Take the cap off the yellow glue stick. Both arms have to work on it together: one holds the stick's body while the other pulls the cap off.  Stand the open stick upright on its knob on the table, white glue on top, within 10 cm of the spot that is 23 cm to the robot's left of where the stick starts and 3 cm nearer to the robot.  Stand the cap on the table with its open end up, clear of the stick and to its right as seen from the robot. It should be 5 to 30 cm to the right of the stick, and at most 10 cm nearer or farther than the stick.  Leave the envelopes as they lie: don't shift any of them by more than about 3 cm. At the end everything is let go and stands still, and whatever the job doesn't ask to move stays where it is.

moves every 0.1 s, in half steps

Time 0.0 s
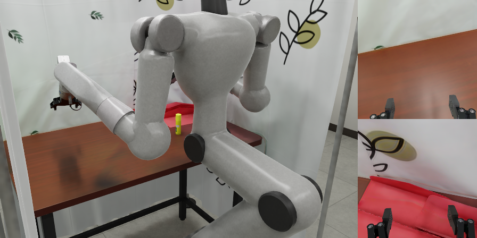C519 R476598663442563552566499575071e572583579 L386593558465560572591503542071e470586473

R504500493506496502500 L512504503500502500500
R509498486512492503500 L525508509500506500500
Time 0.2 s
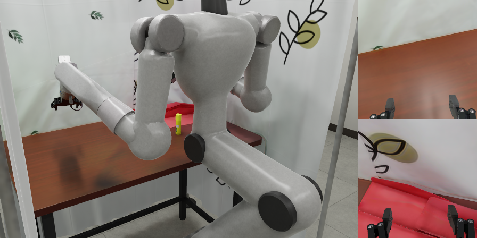C519 R476597662440560553564498576071e575583578 L387594558466560572591503541071e471586473

R517502477521484504500 L556518519503514499500
R521502471531476508500 L581524525504522498500
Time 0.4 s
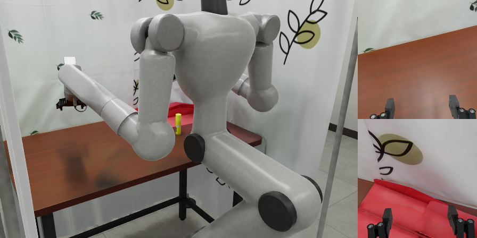C519 R477595660434552554559492580071e582582577 L393595561470559575593502535071e474586472

R526510469535474505500 L601532531505532496500
R526516469534474503500 L609534534505538496500
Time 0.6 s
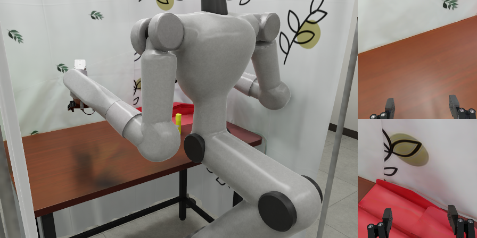C519 R479595658427543554552483584071e591580575 L404598564480558579597501523071e478586469

R521512471533474504500 L612536533505542496500
R522512473532476506500 L610536532507546497500e496488455
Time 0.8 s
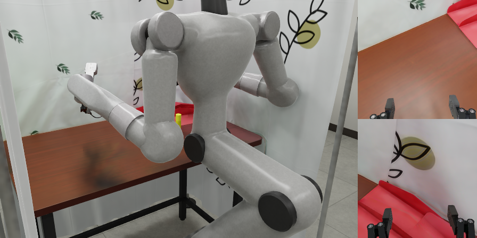C519 R480594655421533552545473585071e598577574 L416601568494555583600499507071e479585466

R521512475533476507500 L607536530507546497500e478486456
R519512477535474505500 L603540525504546498500
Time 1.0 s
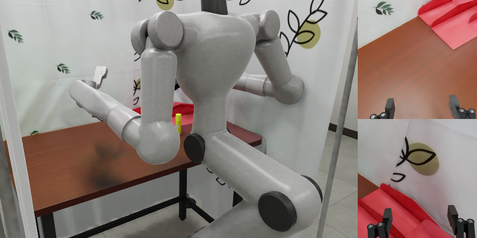C519 R482594653416524548538463585071e603575573 L427604571509553584600499490071e477584462

R517512477533474504500 L603536528505548496500
R518510478532476506500 L601532531507548497500
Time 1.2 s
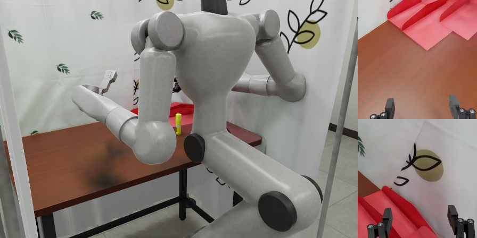C519 R483594650411515542531454583071e606573574 L438608574524551583596498473071e474584461

R517508477533476507500 L600530533507548497500e443490497
R516510479533474507500 L603530532507548497500e432488502
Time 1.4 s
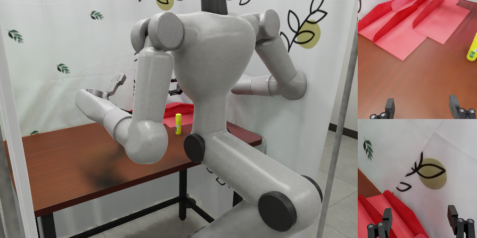C519 R484594647407507535525444579071e607572575 L449611578539548579590498456071e469583462

R516506482533476507500 L604536530506548499500
R517502485535476508500 L607534532507546497500
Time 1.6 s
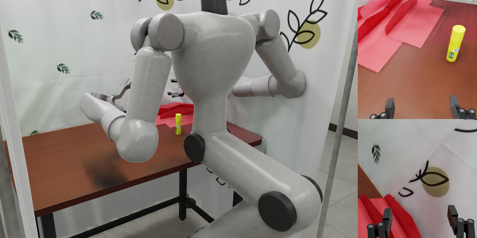C519 R486595645404500527520435573071e607571576 L460614581553546572581499441071e464583465

R516500482535476508500 L602530534506538499500e461500539
R516500482535476508500 L597526533506534499500e461496539
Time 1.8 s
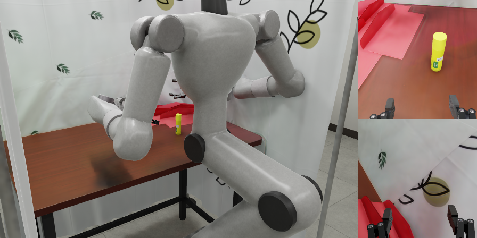C519 R488595642402494517515426566071e606571578 L471617584562544565572500431071e461583469

R517498477532476509500 L580526523503526499500
R517498477532478509500 L564518522503518499500
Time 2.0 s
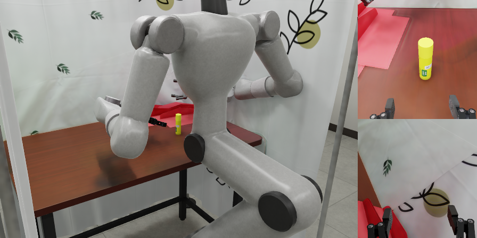C519 R490595639401490507512419557071e605571580 L479620587568543560566500425071e459583472

R513496482523484508500 L544512513502512501500e482496517
R510494492513490506500e496496514 L527506510500506500500e474492507
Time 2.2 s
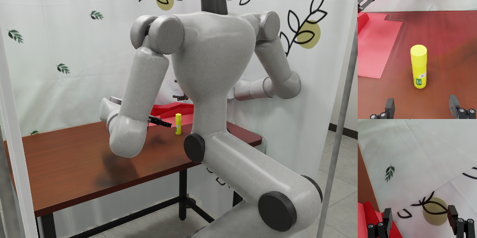C519 R491594637401487501511415552071e603572581 L483621588570542558564501423071e458583474

R505496496508496503500e501494513 L508506503
hold
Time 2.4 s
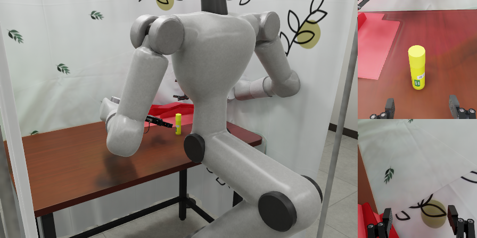C519 R492594637401486499511414550071e603571582 L484621588570542557563500423071e457583474

hold
hold
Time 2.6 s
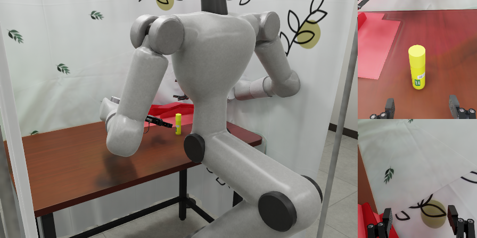C519 R492594637401486499511414550071e603571582 L484621588570543557563500423071e457583474

hold
L507504507
L518510513
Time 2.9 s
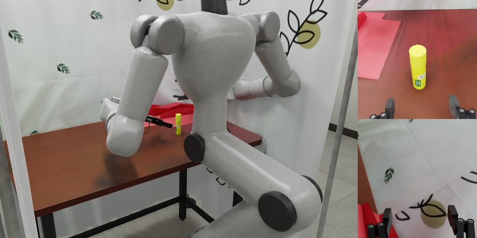C519 R492594637401487499511414550071e603571582 L485622589570543557563500423071e457583475

L535518527
L546524539e506506535
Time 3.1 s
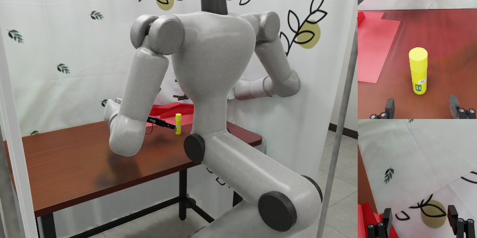C519 R491594637401487499511414550071e603571582 L488624592570543558564500423071e458584478

L548524540e505504536
L542522534
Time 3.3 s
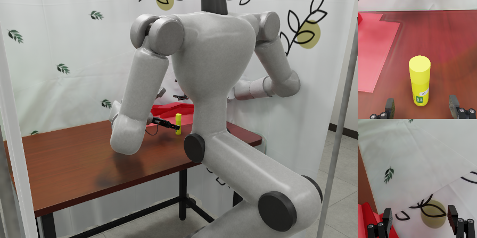C519 R491594637401487499511414550071e603571582 L493627596570543558564500423071e459584481

L535518527
L529514521
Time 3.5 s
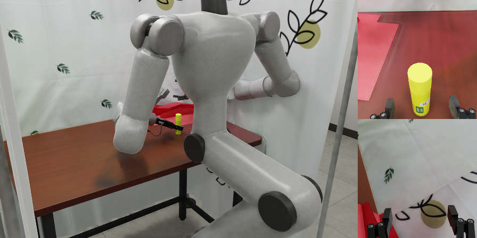C519 R491594637401487499511414550071e603571582 L496629599570543557564500423071e460585484

L519510515500500500484
L512504510500500500484
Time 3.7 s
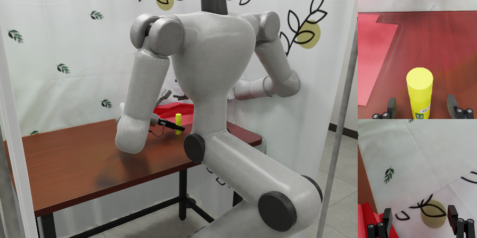C519 R491594637401487499511414550071e603571582 L498629600570543557564500423062e461585485

L506502506502502501460
L503500502502502501460
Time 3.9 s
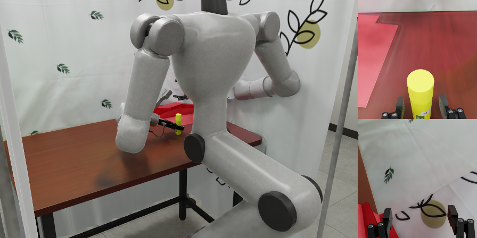C519 R491594637401487499511414550071e603571582 L498630600570543557563501423037e461585486

L502500501500500500460
L502500501500500500472
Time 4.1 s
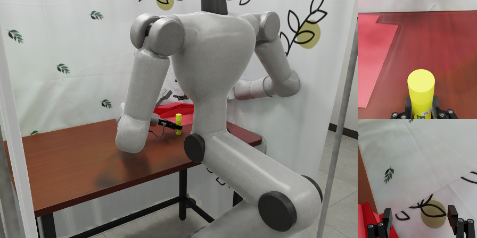C519 R491594637401487499511414550071e603571582 L498630600570543557563501423024e461585486

L503500499500500500476
L503498499500500500476
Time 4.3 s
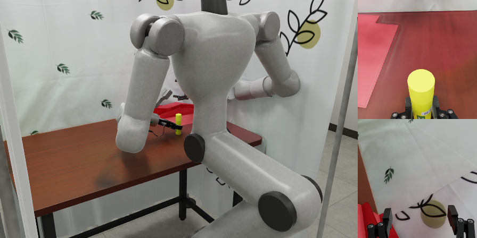C519 R491594637401487499511414550071e603571582 L498630600570543557563501423024e461585486

L500498500500500500476
L500500500
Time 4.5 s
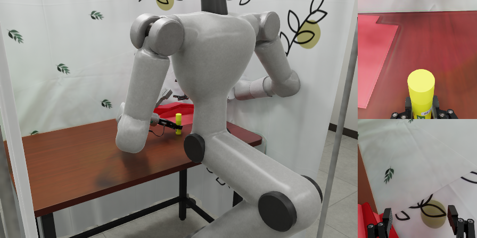C519 R491594637401487499511414550071e603571582 L498630600570543557563501423024e461585486

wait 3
R499502494 L500494500
R499504487502498501500 L500486500
